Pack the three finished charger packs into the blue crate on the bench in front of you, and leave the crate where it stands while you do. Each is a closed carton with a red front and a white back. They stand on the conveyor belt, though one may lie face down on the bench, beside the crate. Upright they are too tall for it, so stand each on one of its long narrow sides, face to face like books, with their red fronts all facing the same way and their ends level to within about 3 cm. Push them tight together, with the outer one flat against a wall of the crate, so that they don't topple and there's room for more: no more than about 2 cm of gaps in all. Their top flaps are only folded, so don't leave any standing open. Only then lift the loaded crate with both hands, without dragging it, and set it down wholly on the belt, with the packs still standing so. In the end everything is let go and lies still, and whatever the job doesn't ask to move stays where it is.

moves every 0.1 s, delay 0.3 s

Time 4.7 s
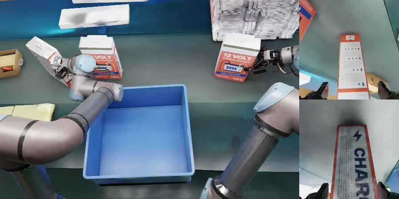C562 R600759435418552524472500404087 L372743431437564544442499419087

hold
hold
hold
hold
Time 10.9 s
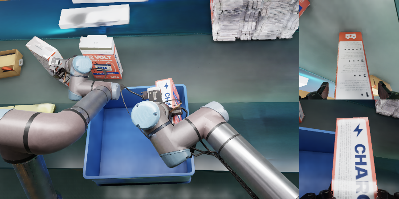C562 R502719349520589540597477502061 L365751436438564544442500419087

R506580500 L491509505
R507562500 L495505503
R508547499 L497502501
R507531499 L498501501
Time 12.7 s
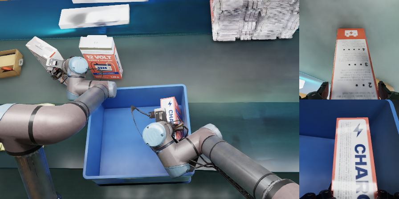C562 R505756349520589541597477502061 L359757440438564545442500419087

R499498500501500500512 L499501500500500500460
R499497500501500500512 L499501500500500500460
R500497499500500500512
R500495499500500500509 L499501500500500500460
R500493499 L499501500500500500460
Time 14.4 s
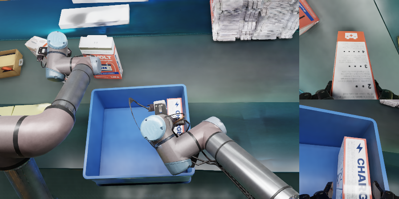C562 R505738349520589541598478500073 L365746436465590525440499420069

R526484500504550523500 L550397464489511489490
R528490500505555526500 L552396463490511491490
R529493500505557527500 L552395463490511491490
R530495500505558527500 L552395462490511491490
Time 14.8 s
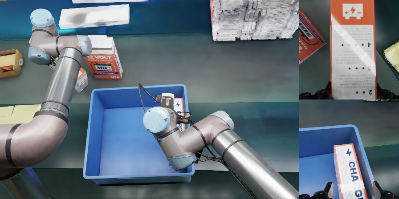C562 R509728349519590538596490475073 L375724428480597513435497424069

R531497499504559527500 L554401461490512491490
R531497499504559527500 L556406459489512491490
R531497499504559527500 L562424455488514490490
R531497499505559528500 L568440451487515489490
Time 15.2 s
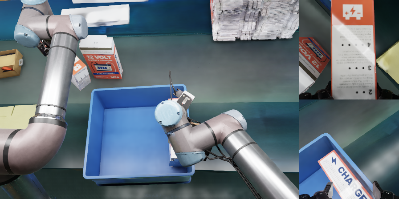C562 R516726349516592535574512434073 L387700420488599505428495431069

R530497499505559528500 L577466446485516487490
R530497499505559528500 L583485442483518486490
R530497500505559527500 L589499438482519485490
R530497500505559527500 L592508435482520484490
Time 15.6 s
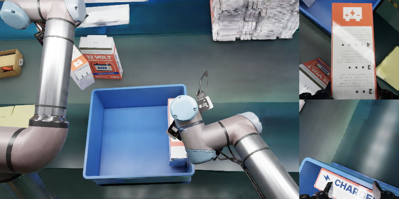C562 R523725348512594532530528409073 L401681409496600496420494440069

R530497500505559527500 L594516433481521484490
R530497500505559528500 L595519432481521484490
R530497500505559528500 L596520432480521484490
R531497501505559528500 L596521431480521484490
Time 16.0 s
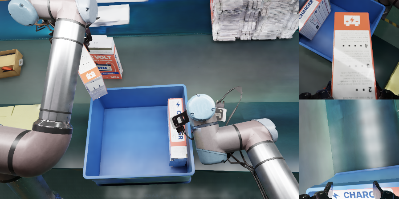C562 R531724348506594533476534409073 L422680394506598481411496454069

R531496501505559528500 L596521431480521484490
R531496501505559528500 L595521431480521484490
R528497501504555526500 L594521432481520484490
R526497500504551524500 L593521433481520484490
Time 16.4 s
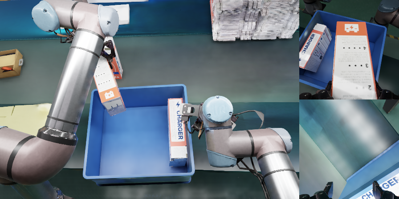C562 R538723348502593536429527435073 L444685377513592463404501471069

R521498500503540519500 L584519439483518486490
R516498500503531515500 L575516445484517487490
R510499500502520510500 L558512457488513490490
R506500500501512506500 L544509467490510492490
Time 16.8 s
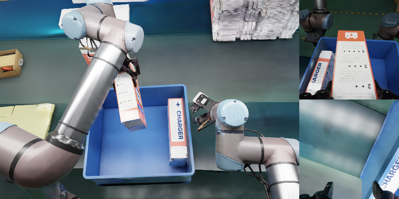C562 R545722348500591540404510475073 L467691361516582445401510486069

R503500499500507503500 L529507479494506495490
R501501499500503502500 L517504487496504497490
L509502493498502499490
L505501496
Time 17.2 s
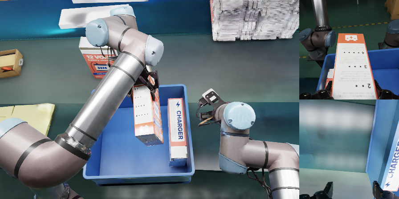C562 R548722348499590543400501496073 L481694349516574435402518497069

L503500497
L502500498
hold
hold
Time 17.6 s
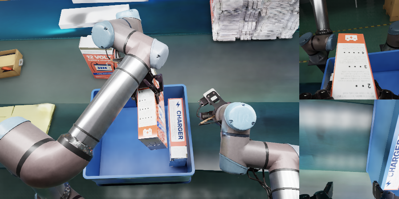C562 R548722348499590543400500498073 L484695347515572433402519498069

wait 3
L499506500
L499513499499500500490
L498532497
L498549495497500500490
L498568495
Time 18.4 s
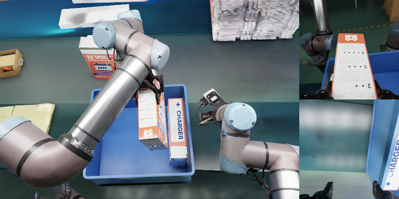C562 R548722348499590543400500498073 L485696346515572432402519498069

L499581495
L500591497
L500597498
L501600499
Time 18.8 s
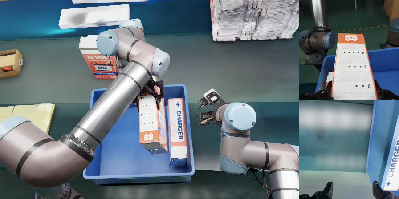C562 R548722348499590543400500498073 L485706345515571431402519498069

L501599499
L503588499
L504577499
L506558500
